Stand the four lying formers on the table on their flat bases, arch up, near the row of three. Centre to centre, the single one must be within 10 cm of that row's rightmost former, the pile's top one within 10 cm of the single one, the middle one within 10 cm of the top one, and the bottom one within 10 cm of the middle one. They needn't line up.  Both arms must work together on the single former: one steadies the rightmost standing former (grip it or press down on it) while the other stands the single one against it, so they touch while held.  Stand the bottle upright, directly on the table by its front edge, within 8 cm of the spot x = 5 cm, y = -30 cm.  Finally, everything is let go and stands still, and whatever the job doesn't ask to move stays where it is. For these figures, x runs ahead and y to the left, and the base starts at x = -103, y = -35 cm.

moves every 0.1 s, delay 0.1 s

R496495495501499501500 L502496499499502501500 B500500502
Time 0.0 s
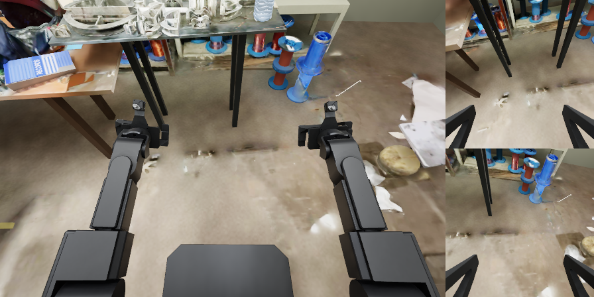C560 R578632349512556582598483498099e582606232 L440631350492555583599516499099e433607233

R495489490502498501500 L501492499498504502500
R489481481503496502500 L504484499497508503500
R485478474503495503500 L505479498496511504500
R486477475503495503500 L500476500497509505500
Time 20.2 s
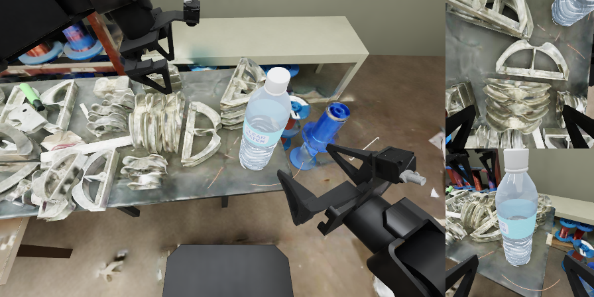C560 R534572286455527585588500547099e581597183 L474570334526596502508500400099e397529290

R483497523
R478497533
R482498526
R484502522
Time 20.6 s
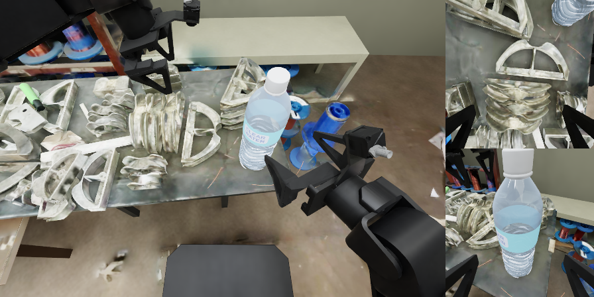C560 R528571295455526586588500547099e574603193 L474570334526596502508500400099e397529290

R485505522e483510524
R484504524
R487502521
R490504516
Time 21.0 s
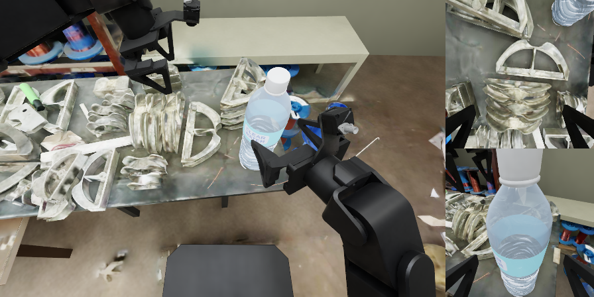C560 R524574302455526585589500546099e569606201 L474570334526596502508500400099e397529290

R490503514
R492501513
R492501510e504502514
R494500508e506501513
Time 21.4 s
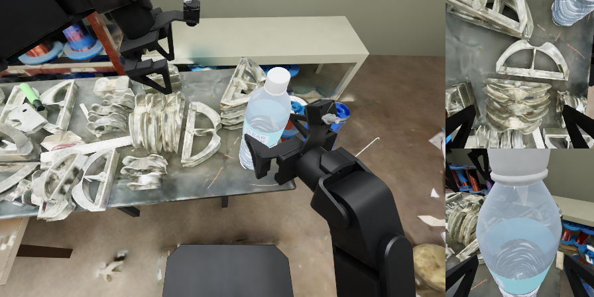C560 R522575306455527585589501546099e567607205 L474570334526596502508500400099e397529290

R493500507
R496501509
R495501510
R496500507
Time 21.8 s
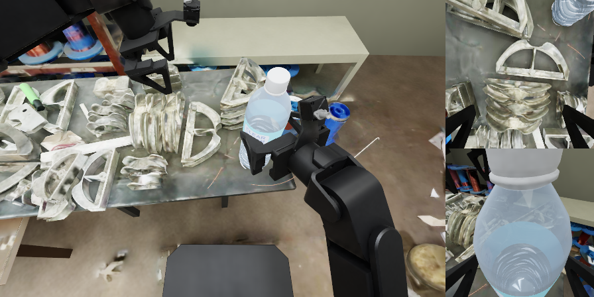C560 R520576308455527585588500547099e568608208 L474570334526596502508500400099e397529290

R497499504501500499460e506500508
R498498503501500499460e506500506
R497498502502499499460
R499498503501500499460
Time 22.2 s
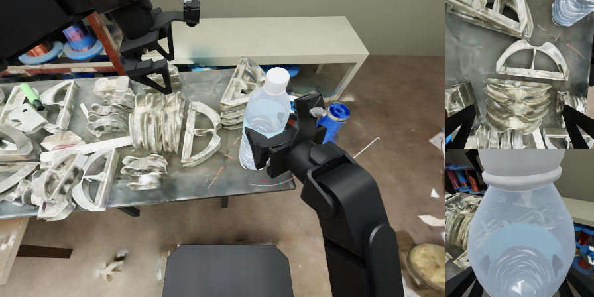C560 R520576309455527585589501546073e568608209 L474570334526596502508500400099e397529290

R499499502501500499460
R500498502501500500460
hold
hold
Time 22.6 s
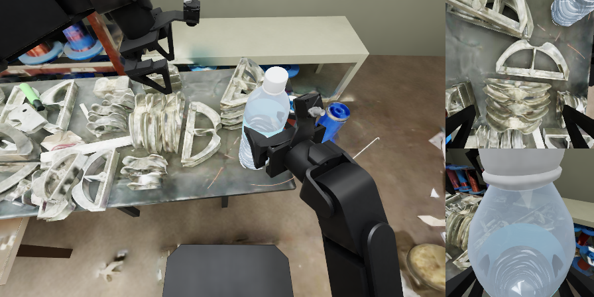C560 R520576309455527585589500546073e568608210 L474570334526596502508500400099e397529290

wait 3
R499493498
R498488495
R490481486501496500490
R482475476502493501490e499500503
R472477473503490502490
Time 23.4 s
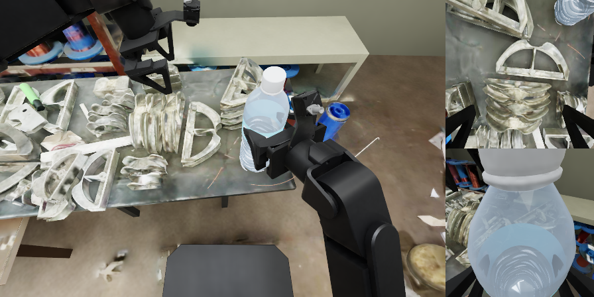C560 R517574305453530583587499550073e568608211 L474570334526596502508500400099e397529290

R467483474503488503490
R472491479501490502490
R469496484500491502490
R465497487500491503490
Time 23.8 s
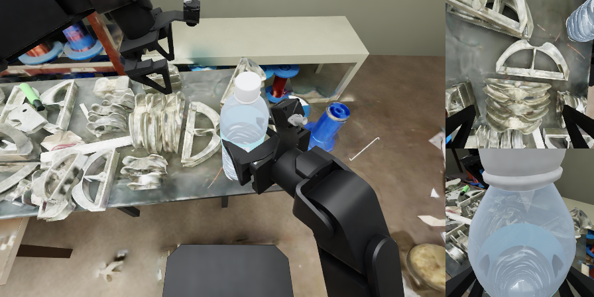C560 R507571299443528577580498560073e568608213 L474570334526596502508500400099e397529290

R464499491500491503490e491502511
R478500496500495501490e499501512
R483502499501496500490
R486505499500497500490
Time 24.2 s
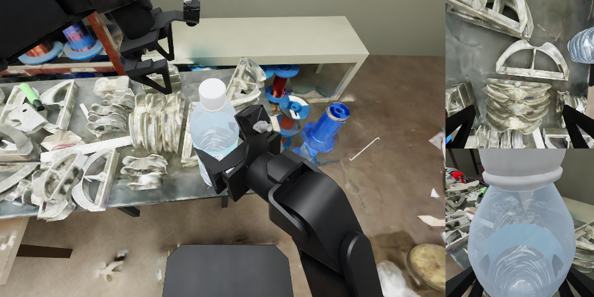C560 R496570296435526571573500568073e565609216 L474570334526596502508500400099e397529290

R484508498499497500490
R486506499500497501490
R488503498e503500507
R491501498e504500508
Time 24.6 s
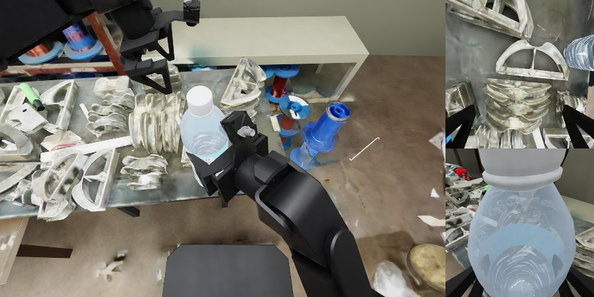C560 R492574296432527569571501570073e566609217 L474570334526596502508500400099e397529290

R493502498
R496504499
R496505499500499500490
R496507498
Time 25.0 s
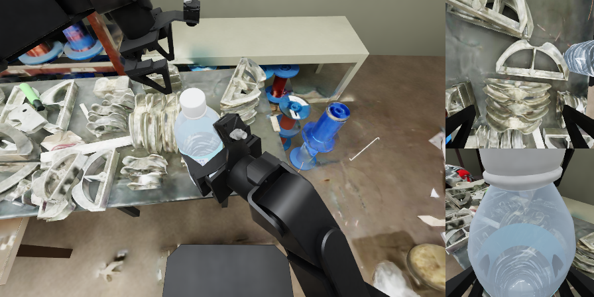C560 R490575296432526568571499571073e567609218 L474570334526596502508500400099e397529290

R497507498
R497505497
R498503497e503500500
R498502497e503500500
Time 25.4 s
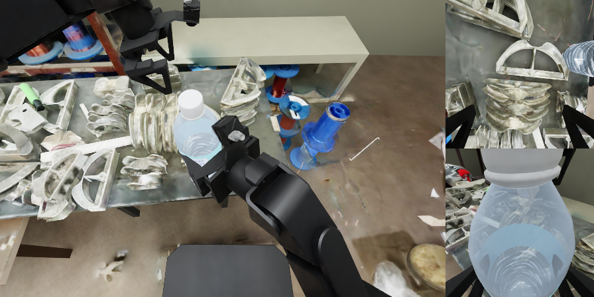C560 R490576297432526568571500571073e567609218 L474570334526596502508500400099e397529290

R498501496
R498501497
R498500497
R498500497
R498500498
R498500498
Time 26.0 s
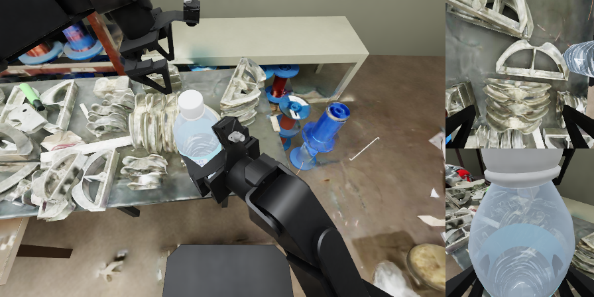C560 R489576296432525568570499571073e568609218 L474570334526596502508500400099e397529290

hold
hold
hold
hold
R501500500500500500529
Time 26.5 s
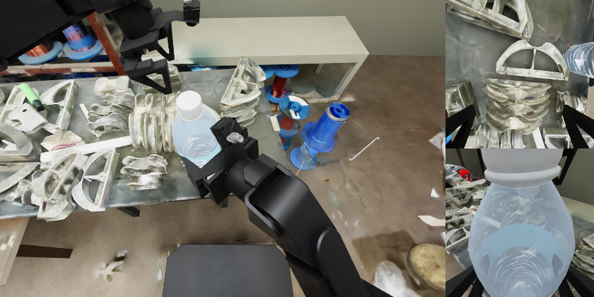C560 R489576296431526568570499571073e568609219 L474570334526596502508500400099e397529290

R501500501500500500529
R500500501500500500526
R501500501500500500506
hold
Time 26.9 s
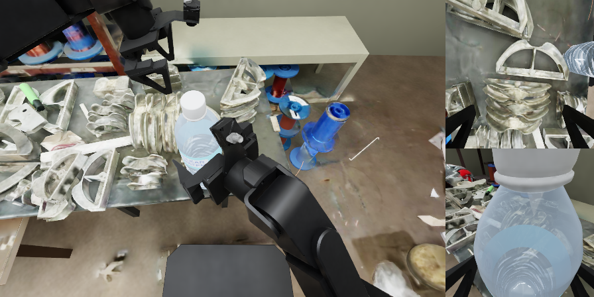C560 R489576296431526568570499571099e568609219 L474570334526596502508500400099e397529290

hold
hold
R506498496 L500500500500500500460
R511497490 L500500500500500500460
R520493481 L500500500500500500460e499484501
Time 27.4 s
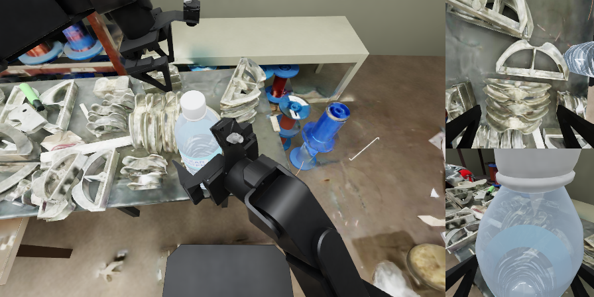C560 R489576295431525567570500572099e569608218 L474570334526596502508500400076e397528290

R527492475 L500500500500500500464e498478501
R526491478 L496498500500500502480
R528489481498501500500 L500500499500500500493
R530488480496501500500 L502503498e500482501
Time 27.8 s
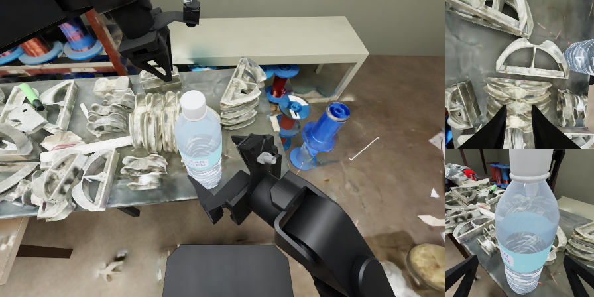C560 R497573287430527566569500573099e577607211 L473570334525597502507500400028e396524290

R525489487 L502504498e501476502
R521491496493502501500 L501510496500501502500
R520492505486502502500 L508517494500502500500
R521487513489504501467 L514527488500505501500
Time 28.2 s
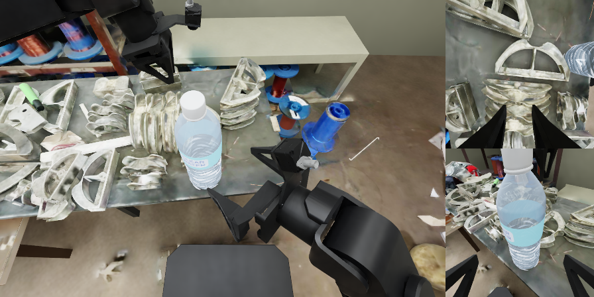C560 R507573282430538561569514571099e582605211 L474572334526597503508501400029e397521291

R518483516492503501467 L520536482498507501500e512505510
R514487513492502501480 L522534481498507501500e514503512
R515486516490503502500 L521528484499507502500
R516486517486503503500 L521525486499507500500
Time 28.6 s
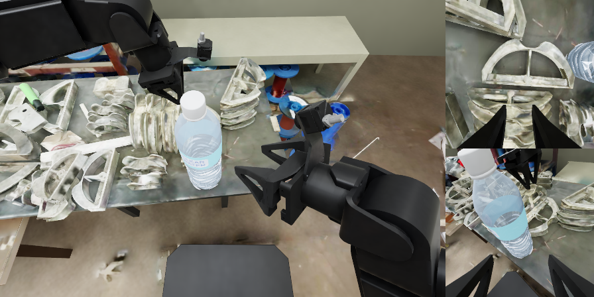C560 R512570286431547555570524567064e583605221 L478584330524597501503500400029e399523293

R518483521487504502500 L516519488499505500500
R518483521487504502500e549471576 L511512491499504500500
R516488521487501499500 L507504495
R514493521487499496500 L506503496
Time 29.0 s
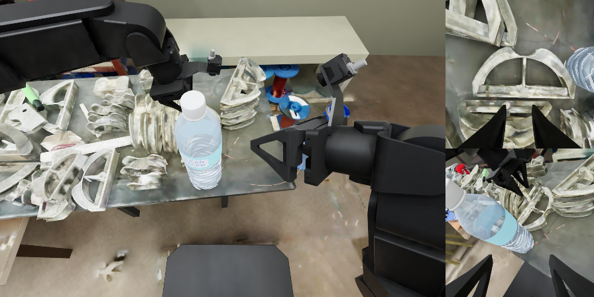C560 R519566293431556546572544554065e589601243 L481588328524597500500500400029e401526294

R504494526485501500500 L506503496
R501498531483502499500e519461550 L506503496
R501499535483503499500e514463544 L506503496
R502498537484503498500 L505501497e504492504
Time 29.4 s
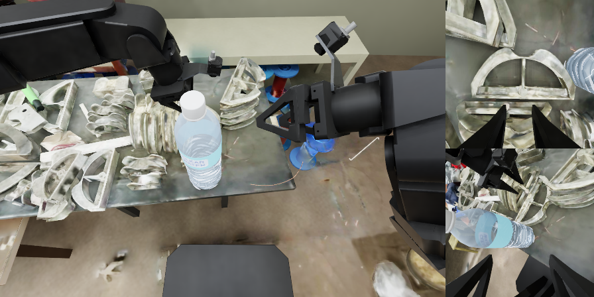C560 R520564302430566528571557542065e602583267 L482589327524597499499499400029e402526295

R502499536482504499500 L503499499e503492503
R500499535481504500500 L500497501
R500497535484503500500 L501497502
R500498532486503500500
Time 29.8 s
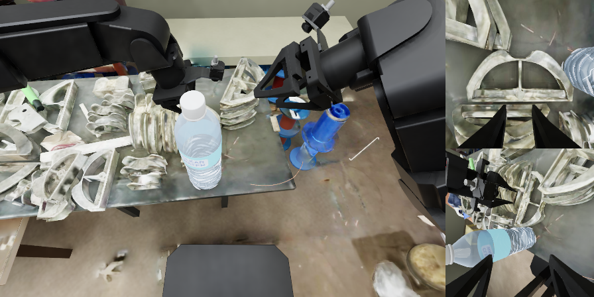C560 R520563312430570515571565526065e604574277 L482590326524597499498499400029e403525295

R501500525488503500500
R500500519490502500500e503480514
R500499516492502500500e504480513
R503498517494502498500
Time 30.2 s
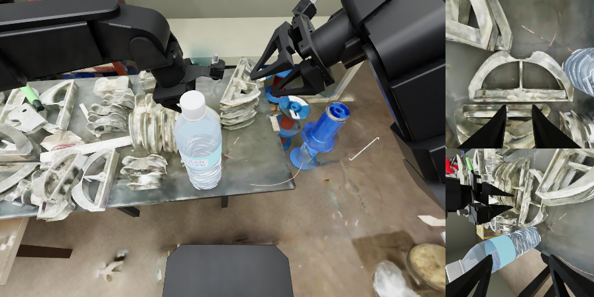C560 R518563320429571503570570513065e604568283 L483589326524597499498500400029e403525295

R504499514495502499500
R501500512495502499500
R500499508496501500500e507483507
R499497508497501500500e508479508
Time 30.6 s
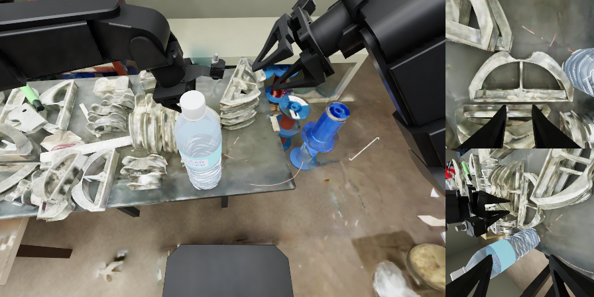C560 R518563323428569497569572507065e605563286 L483589326524597499497500400029e403525295

R506498512498502497500
R504499512496502499500
R501500507
R500499504e504491503
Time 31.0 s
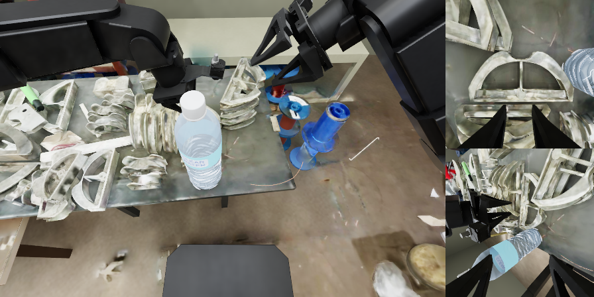C560 R519563326430571497571570504065e606559288 L483589326524597499497500400029e403525295

R500498502e504491502
R503499504
R504499504
R503499504
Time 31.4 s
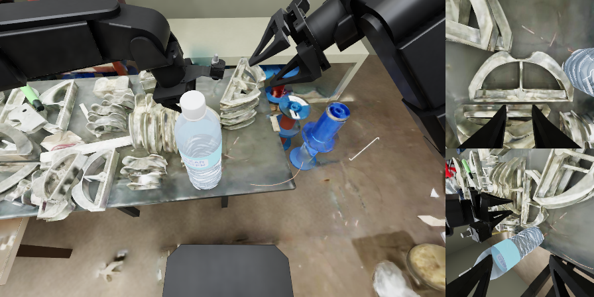C560 R519563326429571496571571503065e606558288 L483589326524597499497500400029e403525295

R502499502
R501499502
hold
hold
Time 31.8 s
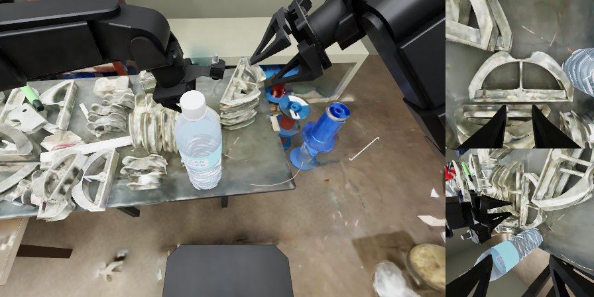C560 R519562326429571496571571503065e607558288 L483589326524597499497500400029e403525295

hold
hold
L504500508500501499527
L509501516500503498527
L515502528500503498516
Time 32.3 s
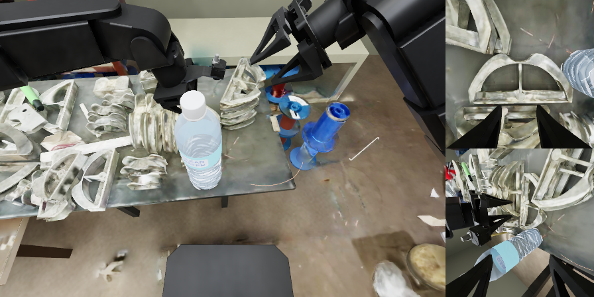C560 R519562326430571496571570503065e607557288 L485589327526596498494499400053e406525297

L516503536500503498500
L515502540500503498500
L514503540500503498500
L514503541501502498500
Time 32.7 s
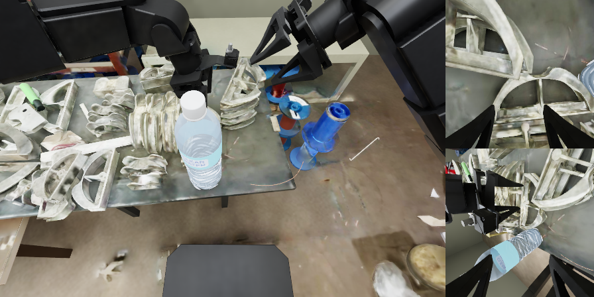C560 R519562326430571496571570503065e607557288 L492591339529595494484499401055e417525304

L515503541500502497500
L509501528
L508507527500499499500
L510515526500502498500
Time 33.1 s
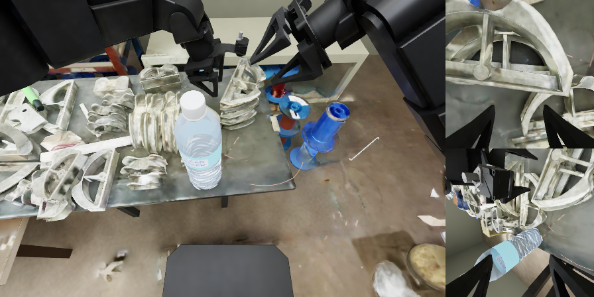C560 R519562326430571496571570503065e607557288 L498593349532595492477499403055e429526309

L510513522e526513507
L508518508498497498500
L504528499
L503526497
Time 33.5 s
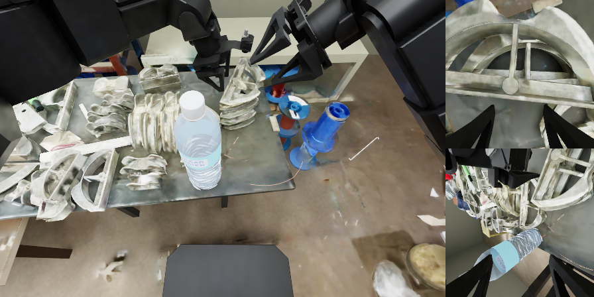C560 R519562326430571496571570503065e607557288 L501596356533594494478502402055e435528311

L508515495
L510505496
L509503497
L512502496
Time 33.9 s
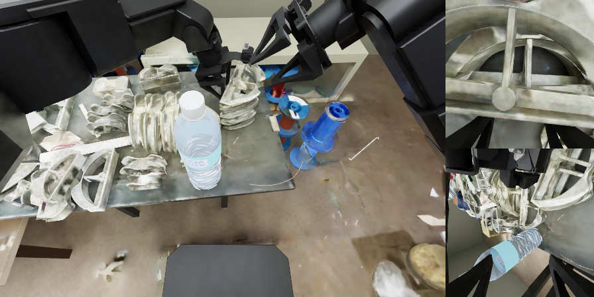C560 R519562326430571496571570503065e607557288 L502601355533594493479500402055e437532311

L514502495
L516502494
L517503493
L519503493
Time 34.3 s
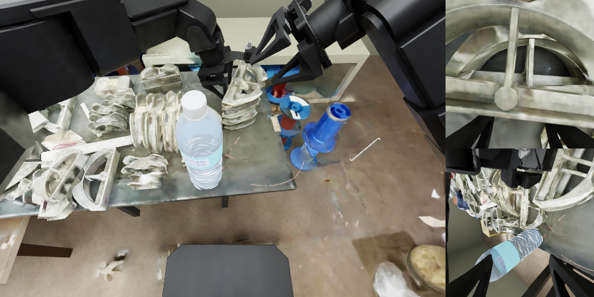C560 R519562326430571496571570503065e607557288 L504601355532595494480500402055e438532311

L519503492
L517503492
L514503492499502498500
L502503492
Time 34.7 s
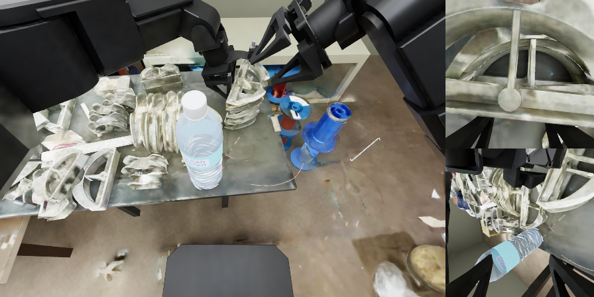C560 R519562326430571496571570503065e607557288 L506601356532595495481501402055e439532311

L491502491
L482497481498500500500
L474493473498497501500
L472496474500497501500e455506485
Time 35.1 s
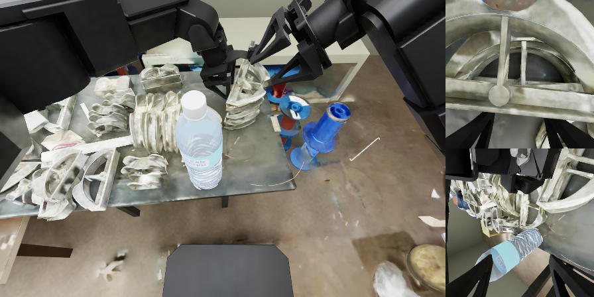C560 R519562326430571496571570503065e607557288 L503598351533594495483500402055e433532309

L475495471499497501500e457507483
L479494465498497501500
L479490463500497501500
L483493475
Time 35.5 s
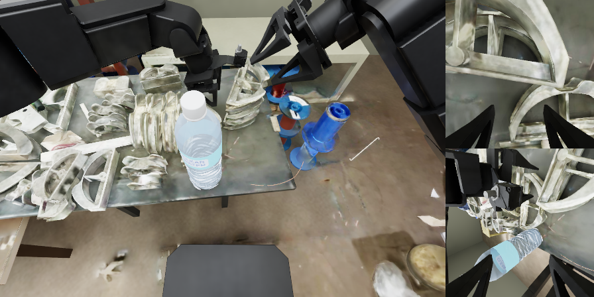C560 R519562326430571496571570503065e607557288 L495596343530595496489500401055e420532305

L485495476499499500474
L486495476498497500474
L483495475499498500486
L483496480499498501500
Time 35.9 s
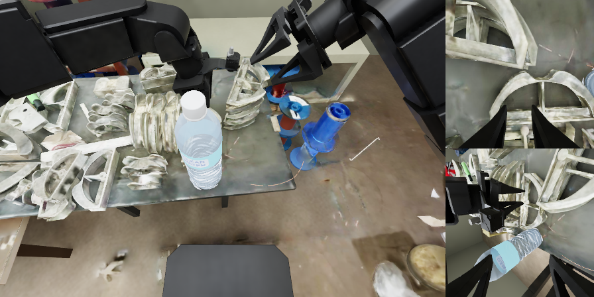C560 R519562326430571496571570503065e607557288 L490592334529596498492500400028e411531300

L487497482499498500500
L491499487
L490500489499498500500
L490501491
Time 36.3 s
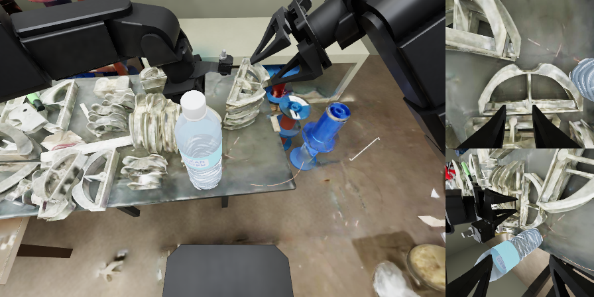C560 R519562326430571496571570503065e607557288 L487590330528596499494501400029e406530297

L490500490
L489500491499498501500
L490500491
L491499490
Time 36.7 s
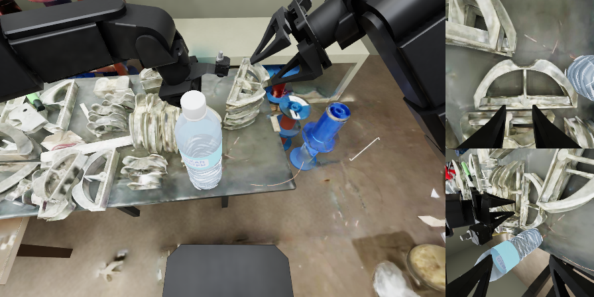C560 R519562326430571496571570503065e607557288 L486589328528596499495500400029e404530296

L492500493e492495495
L493501496e494495496
L493501498
L494500499
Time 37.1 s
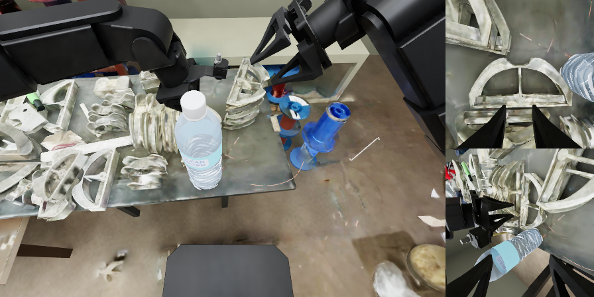C560 R519562326430571496571570503065e607557288 L485589326528596498495500400029e403529295

L494500499
L494500499
L495500500
L498500500
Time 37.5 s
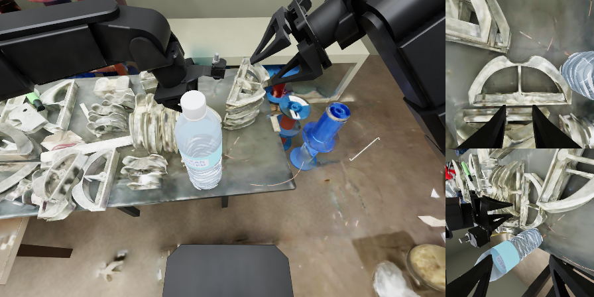C560 R519562326430571496571570503065e607557288 L484589326528596499496500400029e402529294

hold
hold
L502509500500499500500
L505519499
L507530499
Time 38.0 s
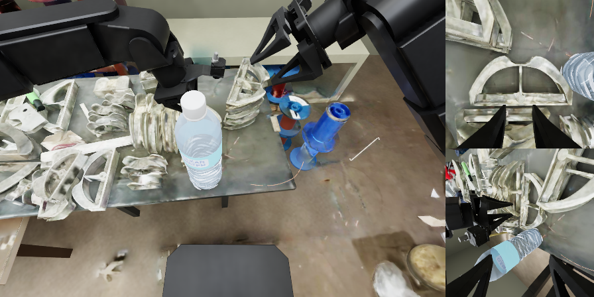C560 R519562326430571496571570503065e607557288 L484590327528596500497501400029e402530294

L510537495
L512533496
L513526498
L509516500
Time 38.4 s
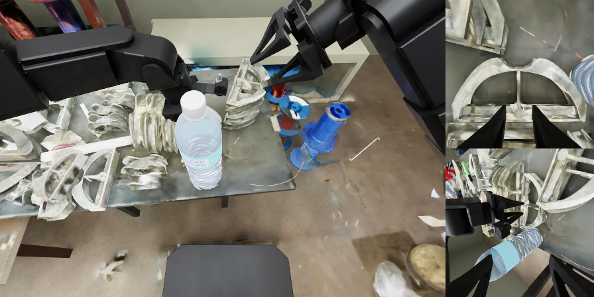C560 R519562326430571496571570503065e607557288 L486600325528596500497501400029e404535295

L508515500
L508515500
L509516498
L509515497
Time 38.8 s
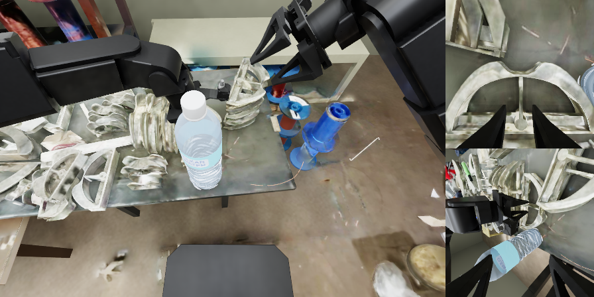C560 R519562326430571496571570503065e607557288 L487605326528596499497500400029e406537295

L508513499
L508513499
L507511498
L507511497
